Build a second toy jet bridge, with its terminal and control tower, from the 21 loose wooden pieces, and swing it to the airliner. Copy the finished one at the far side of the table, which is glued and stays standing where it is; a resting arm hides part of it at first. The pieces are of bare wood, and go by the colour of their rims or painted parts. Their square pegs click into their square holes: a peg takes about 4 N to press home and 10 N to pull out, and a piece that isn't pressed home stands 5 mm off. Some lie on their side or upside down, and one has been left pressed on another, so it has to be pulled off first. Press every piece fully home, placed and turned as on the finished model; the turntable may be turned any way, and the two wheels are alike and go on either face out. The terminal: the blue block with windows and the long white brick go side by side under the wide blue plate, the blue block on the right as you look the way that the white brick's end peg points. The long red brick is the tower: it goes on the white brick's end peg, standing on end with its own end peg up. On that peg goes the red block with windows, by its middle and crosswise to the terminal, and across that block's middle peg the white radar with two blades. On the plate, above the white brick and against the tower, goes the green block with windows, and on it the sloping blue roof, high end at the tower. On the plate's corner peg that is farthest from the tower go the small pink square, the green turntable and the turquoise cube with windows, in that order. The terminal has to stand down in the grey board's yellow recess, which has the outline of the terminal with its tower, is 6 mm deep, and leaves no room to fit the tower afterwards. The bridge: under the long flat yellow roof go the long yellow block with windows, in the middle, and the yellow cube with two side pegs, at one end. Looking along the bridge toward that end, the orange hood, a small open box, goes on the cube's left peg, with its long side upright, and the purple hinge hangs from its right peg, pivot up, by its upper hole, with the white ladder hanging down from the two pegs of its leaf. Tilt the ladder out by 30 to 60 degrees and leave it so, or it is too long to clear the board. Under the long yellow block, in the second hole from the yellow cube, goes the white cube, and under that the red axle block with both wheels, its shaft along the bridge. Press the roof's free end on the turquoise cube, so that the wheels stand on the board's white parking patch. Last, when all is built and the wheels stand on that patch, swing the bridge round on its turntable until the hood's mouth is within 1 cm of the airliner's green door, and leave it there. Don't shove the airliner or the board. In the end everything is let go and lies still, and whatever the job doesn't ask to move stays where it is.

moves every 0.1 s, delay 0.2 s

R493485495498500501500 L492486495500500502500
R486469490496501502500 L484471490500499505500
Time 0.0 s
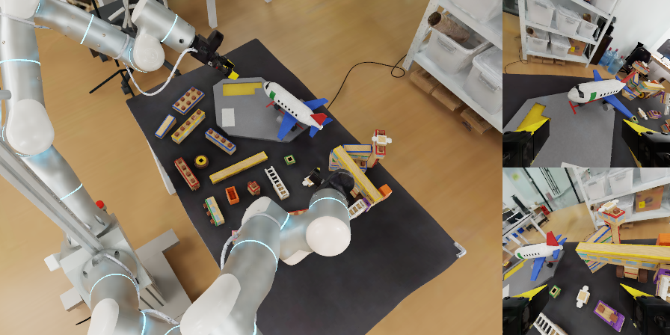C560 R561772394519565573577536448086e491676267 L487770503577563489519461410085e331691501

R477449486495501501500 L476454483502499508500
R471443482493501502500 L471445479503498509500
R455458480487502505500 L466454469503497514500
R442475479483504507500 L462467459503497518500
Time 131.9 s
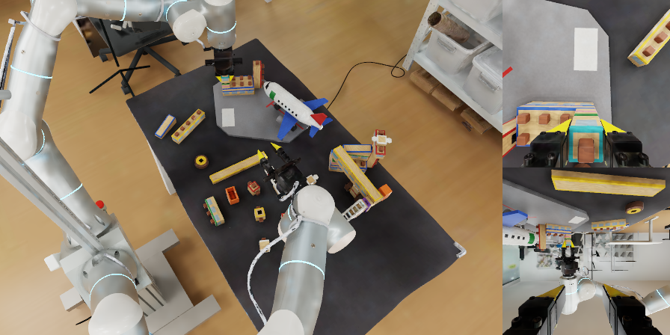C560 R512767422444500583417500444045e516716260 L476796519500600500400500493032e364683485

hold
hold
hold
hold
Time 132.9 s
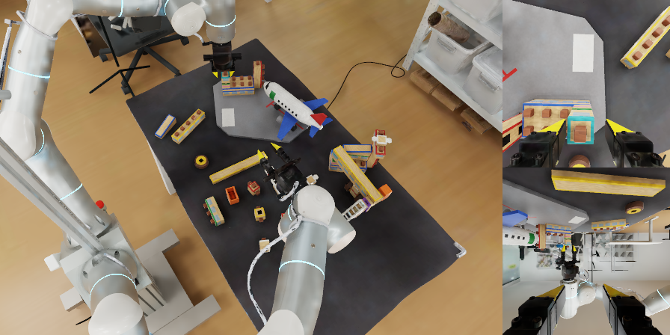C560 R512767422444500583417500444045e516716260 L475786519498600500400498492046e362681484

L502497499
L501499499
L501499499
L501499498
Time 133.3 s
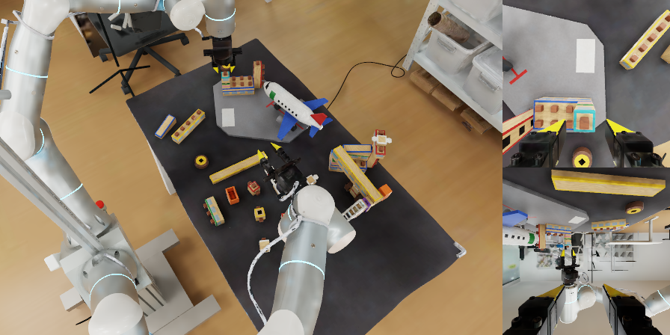C560 R512767422444500583417500444045e516716260 L476783519500600500400500493046e361680483

L501499498
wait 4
R494504497501500489512
R489508494502499477512
R479509490503496467507
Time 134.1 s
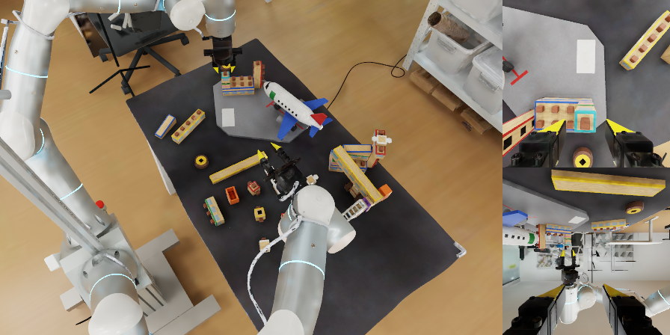C560 R512768422444501583417503444047e516715260 L476783519500600500400500493046e361680483

R474510488504494461500
R470512486503490460500
R468513486502488461500
R470514486502485461500
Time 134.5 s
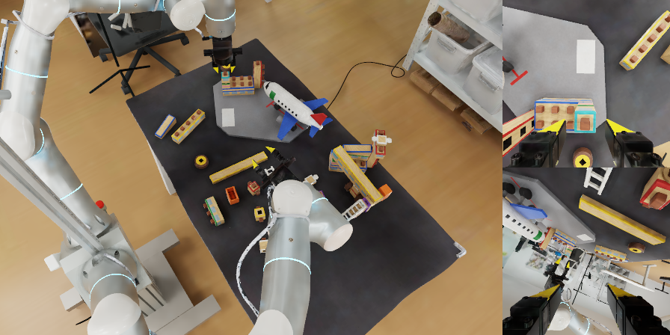C560 R506774417447527580436550441056e511705259 L476783519500600500400500493046e361680483

R469515485502483462500
R471515485501481463500
R469517484500479464500
R471517485499476465500
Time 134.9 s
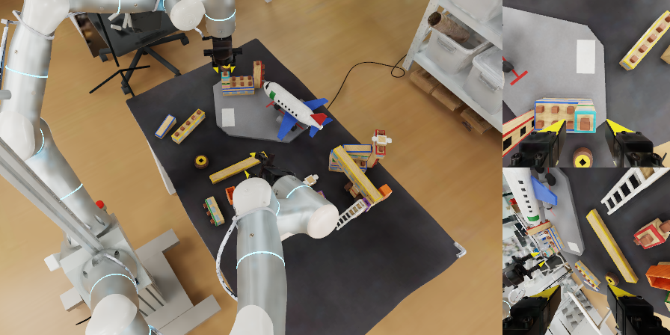C560 R499778413452550573479574436056e506696260 L476783519500600500400500493046e361680483

R471518484497475466500
R473517484497473468500
R473518483496471469500
R476518483495470471500
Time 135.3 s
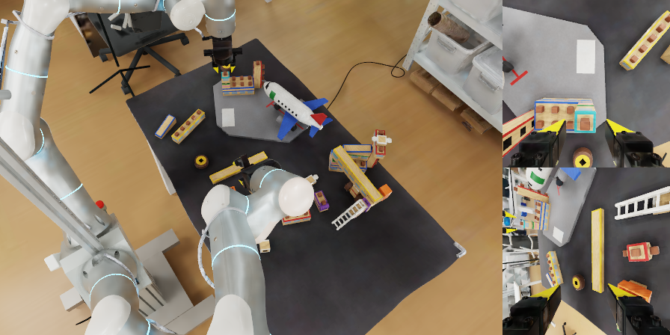C560 R488784407463575555547566441056e500686263 L476783519500600500400500493046e361680483

R475518483494468473500
R476516484492468476500
R476515486492466477500
R476514488491465479500
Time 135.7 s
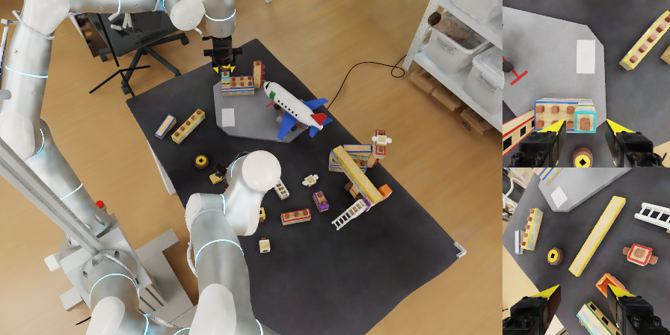C560 R480790401474589537585539465056e496681267 L476783519500600500400500493046e361680483

R476515487489465480500
R475513489488463483500
R473512490487462485500
R480513496491474490500
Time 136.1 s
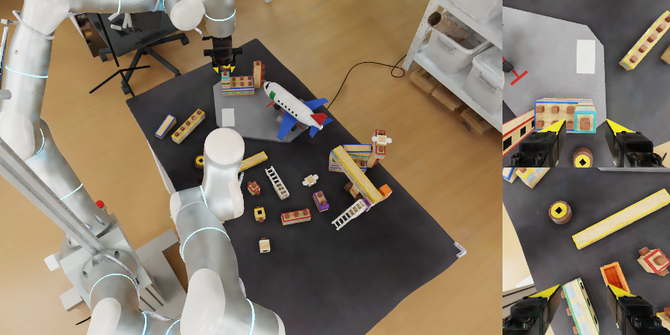C560 R471798394491599511598507517056e493677276 L476783518500600500400500493046e361680483

R486515500494485495500
R494512499497493498500
R498505500e504504505
hold
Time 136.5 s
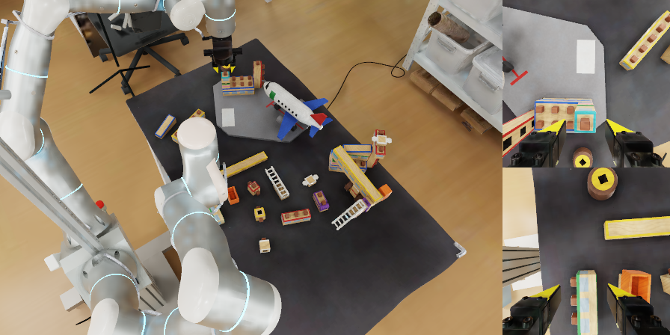C560 R466803392500600500591500542056e492676284 L476783518500600500400500493046e361680483

hold
hold
hold
R500515500
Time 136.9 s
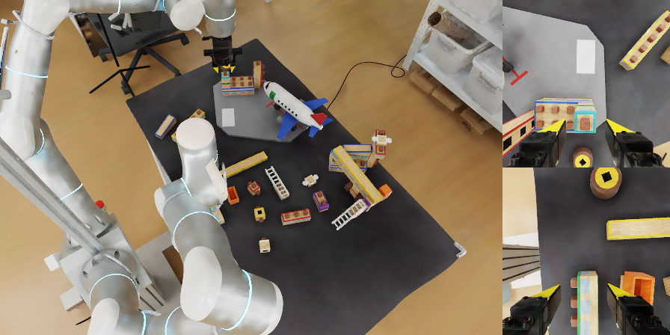C560 R466803392500600500591500542056e493677286 L476783518500600500400500493046e361680483

R499529500
R499536494
R499533493
R500521495
R500512496
